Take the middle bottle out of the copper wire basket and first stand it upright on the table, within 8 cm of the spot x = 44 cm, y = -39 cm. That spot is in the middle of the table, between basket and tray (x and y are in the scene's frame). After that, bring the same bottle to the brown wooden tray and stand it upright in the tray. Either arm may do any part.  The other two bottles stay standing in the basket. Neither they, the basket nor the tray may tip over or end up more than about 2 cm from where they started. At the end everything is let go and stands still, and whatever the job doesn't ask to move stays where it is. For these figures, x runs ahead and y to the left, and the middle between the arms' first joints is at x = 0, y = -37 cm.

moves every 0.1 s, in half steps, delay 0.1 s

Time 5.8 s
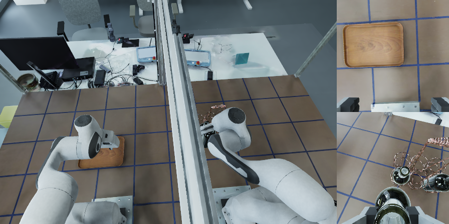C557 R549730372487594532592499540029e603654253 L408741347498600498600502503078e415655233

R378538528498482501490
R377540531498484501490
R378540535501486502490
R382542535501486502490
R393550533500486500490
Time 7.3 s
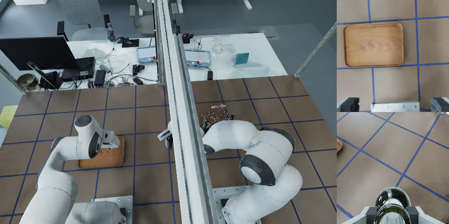C557 R500765384480594528580500559029e580654306 L408741347498600498600502503078e415654234

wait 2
R499500498500498500531 L519500507500504500500
R499500498500498500531 L537500517500508500500
R500498500500500500540 L573500532500512500500
R502498499499500498527 L591500542500514500500
R510484486499500498510 L608498547501516497500
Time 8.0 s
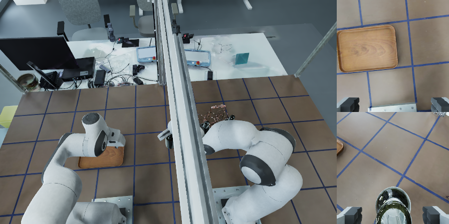C557 R500764384479594528580500560074e582653302 L422741352498600498600502494078e414652240

R519468474 L612498549501516497500
R543448451 L613498551499516498500
R561438440 L616500552500518500500
R583440433 L614500553500518500500
R593448433 L613500551500516500500
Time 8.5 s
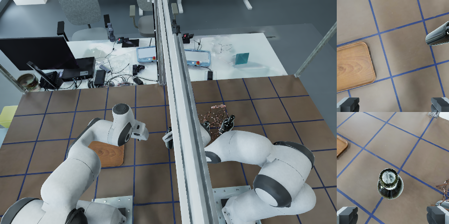C557 R510752375480594528580499559077e588650286 L449741363499600499598501478078e416649256

R603462439 L615502550500516500495
R608468443 L615504550500518500495
R604474443 L615510545500516500500
R598474445 L613514544500514500500
R572480461 L607520538500512500500
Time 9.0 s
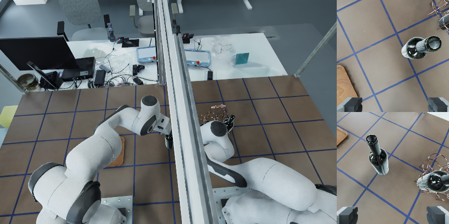C557 R539741359480594528580499559077e606653254 L483743376500600500592500461071e423650280

R551486472 L601522535500510500500
R521498489 L574516526
R507502496 L552512519
L519504507
L507500503
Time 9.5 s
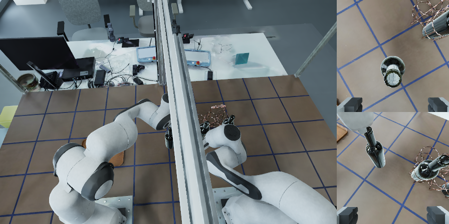C557 R545739355480594528580500560077e613658243 L500747381500600500590500457071e428654294

hold
hold
hold
hold
hold
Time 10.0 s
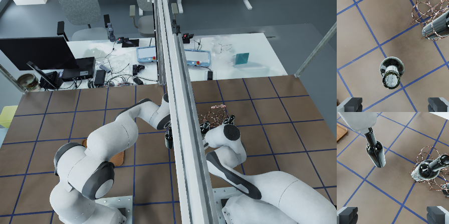C557 R545739355480594528580500560077e613658243 L500747381500600500590500457071e429655295

hold
L500514504
L499528510
L502554518500500500492
L503566519502500499492
L504560514502500499490
L502546506
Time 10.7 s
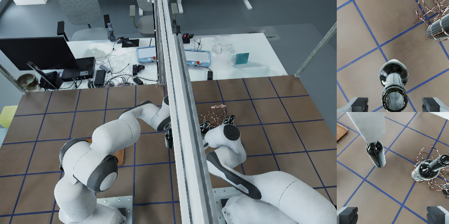C557 R545739355480594528580500560077e612658243 L500758384500600500590500457059e430657300

L501528502500500500487
L500522500
L501512502500500500460
L501504502502500499460
L501500502502500499470
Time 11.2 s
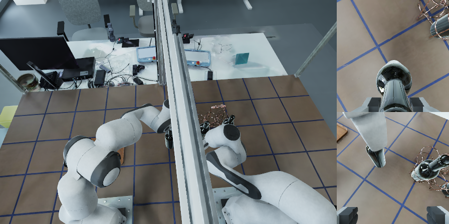C557 R545739355480594528580500560077e612658243 L500764384500600499590500457029e431659303

L501500502502500499472
L500500500500500500472
L500500500500500500472
L498478501
L497456499
L486432497
L478426495
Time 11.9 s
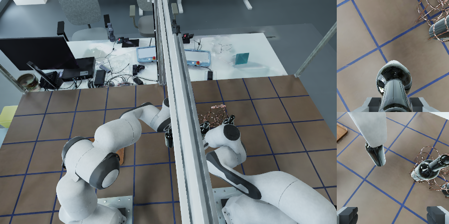C557 R545739355480594528580500560077e612658243 L499757385500600500591500457030e430658301

L483458496
L496490498
L505508497
hold
L500494500
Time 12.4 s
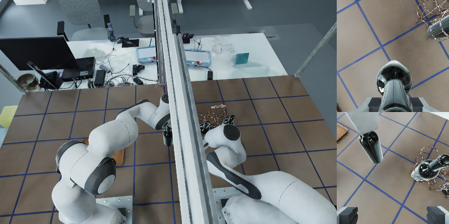C557 R545739355480594528580500560077e612658243 L498753384500600500590500457030e429656297

L500494500
hold
hold
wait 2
L477498498
L456496495
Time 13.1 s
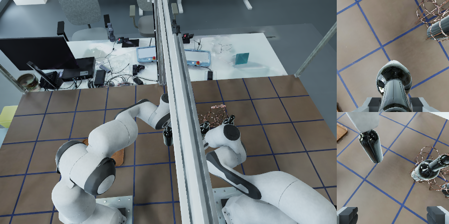C557 R545739355480594528580500560077e612658243 L497752384500600499590500457030e428655295

L415492490500496500490
L396490486502490499490
L377492482502486499490
L374492481502482499490
L372492482502480499490
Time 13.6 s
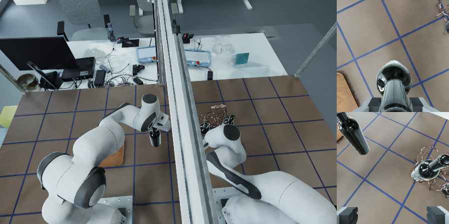C557 R545739355480594528580500560077e612658243 L469749381500600499595500468030e422650283

L373492484502478499490
L373496484500476500490
L375500483500476500490
L375500483502474499490
L372500482502474499490
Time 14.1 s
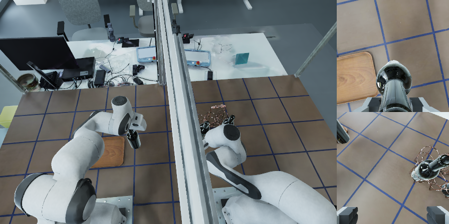C557 R545739355480594528580500560077e612658243 L435748377500600499600500491030e416648271

L373504484502474499490
L374506485500476500490
L374508485501478502490
L373508484501478502490
L380510484501480502490
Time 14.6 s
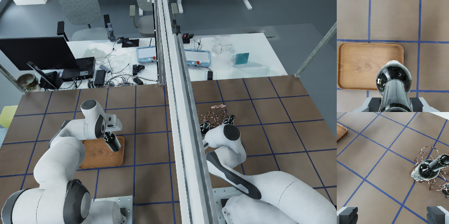C557 R545739355480594528580500560077e612658243 L404749373500600500599500513030e413648266

L389514486500482500490
L417530493500488500490
L441546497501492502490
L475554502
L488552500
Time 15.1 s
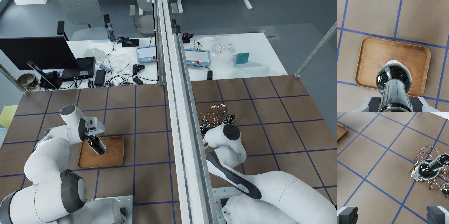C557 R545739355480594528580500560077e612658243 L380758370500600500597500526030e410648271

L497536502
L497526502
L498510501
hold
hold
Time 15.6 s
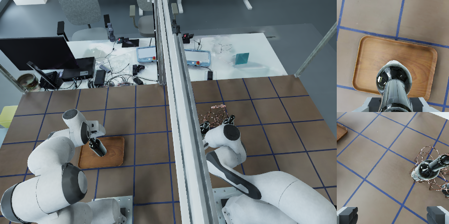C557 R545739355480594528580500560077e612658243 L380764370500600500597500526030e409648275

hold
L500500500500500500532
L500500500500500500532
L500498500500500500540
L502498499500500500527
L501482497500500500511
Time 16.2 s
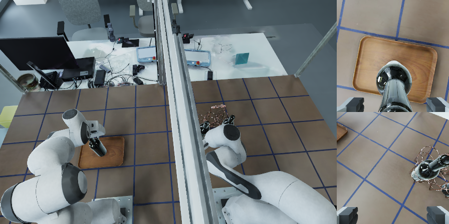C557 R545739355480594528580500560077e612658243 L380763371500600500597500526074e409648273

L501468497
L504442491
L504430483
L508426469
L510432460
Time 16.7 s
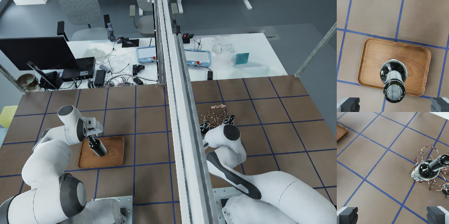C557 R545739355480594528580500560077e612658243 L381748368500600501597500526077e411648264

L510454463
L508470471
L503492486
L501500497
hold
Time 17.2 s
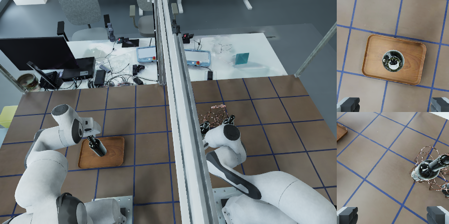C557 R545739355480594528580500560077e612658243 L382741362500600501597500526077e414649253

hold
hold
hold
hold
hold
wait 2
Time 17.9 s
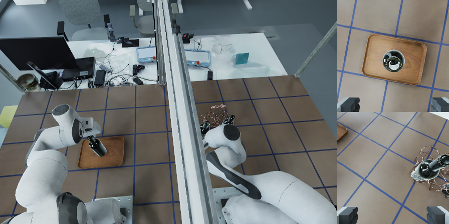C557 R545739355480594528580500560077e612658243 L382741362500600500597500526077e414649254

hold
hold
hold
hold
hold
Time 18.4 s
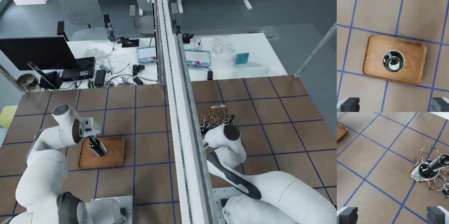C557 R545739355480594528580500560077e612658243 L382741362500600500597500526077e414649254

hold
hold
hold
hold
hold
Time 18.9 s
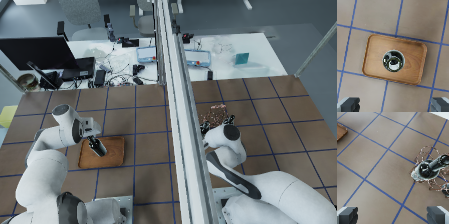C557 R545739355480594528580500560077e612658243 L382741362500600500597500526077e414649254

done
